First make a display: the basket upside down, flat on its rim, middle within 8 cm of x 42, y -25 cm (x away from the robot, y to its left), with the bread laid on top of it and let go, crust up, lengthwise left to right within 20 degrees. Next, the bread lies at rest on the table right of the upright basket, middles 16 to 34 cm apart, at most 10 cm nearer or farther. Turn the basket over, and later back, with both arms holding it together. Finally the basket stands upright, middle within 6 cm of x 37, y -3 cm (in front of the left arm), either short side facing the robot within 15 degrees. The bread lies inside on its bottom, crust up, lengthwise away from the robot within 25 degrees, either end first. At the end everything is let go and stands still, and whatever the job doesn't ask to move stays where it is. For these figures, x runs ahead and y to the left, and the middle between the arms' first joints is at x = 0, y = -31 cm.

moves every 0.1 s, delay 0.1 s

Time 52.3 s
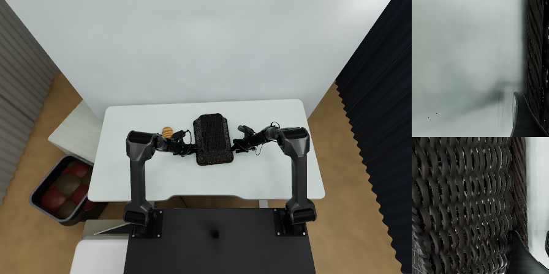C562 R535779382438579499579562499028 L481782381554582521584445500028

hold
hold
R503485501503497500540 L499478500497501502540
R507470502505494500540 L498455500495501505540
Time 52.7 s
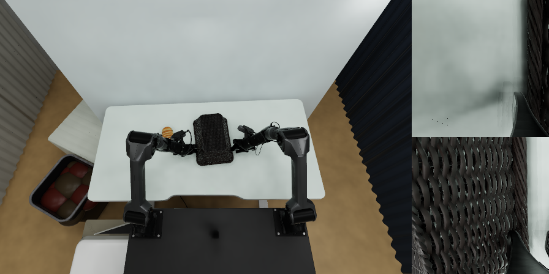C562 R535778382438579500579562500035 L481781380554582521584445499035

R507470502507490500540 L496446502492500509540
R507478500507488501538 L494449504491499512539
R506488499506487501525 L493456504490499513527
R505489501508486501509 L487462504490498514511
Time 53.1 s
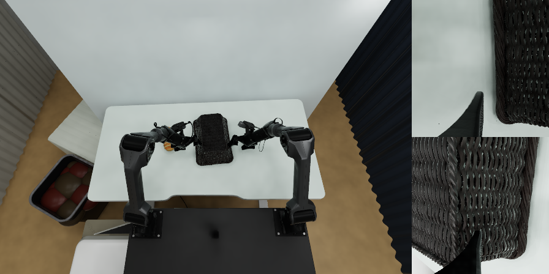C562 R537770383439579500579560514095 L480765382545588515589454501094

R504488503509486501500 L480465508492497515500
R504487504509486501500 L475468510493496516500
R504488504508487501500 L469476515496495516500
R505488504508487500500 L465484518499494516500
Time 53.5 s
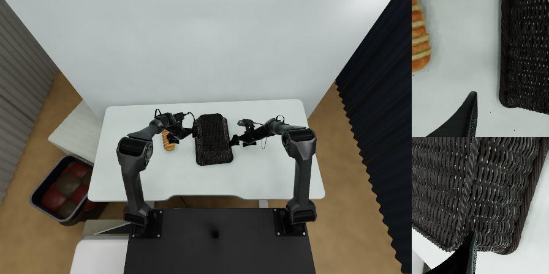C562 R538767385439579499575558532099 L473754385530595509595470505099

R505488504508487500500 L461490520501494516500
R504491503505490501500 L458498522504493515500
R502495501502495501500 L458506523505493514500
R501498499 L458512523506492513500
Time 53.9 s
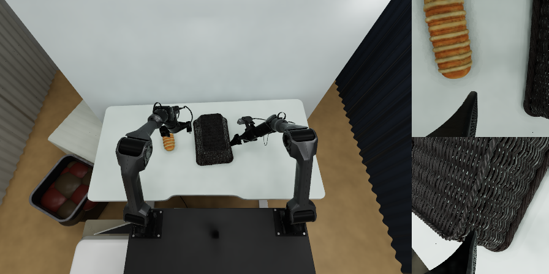C562 R539764386440580498570554546099 L462750391512598512599487507099

R501499498 L463522524509493512500
R501499498 L467531524512493510500
R501499498 L473536520512494509500
L480530513508495506500
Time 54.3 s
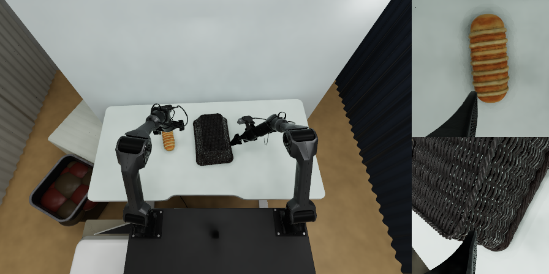C562 R539764386440580497570554547099 L450755398498597523599499513099

L486528509508496504500
L490526507508496502500
L491526506507497502500
L493524505506497501500
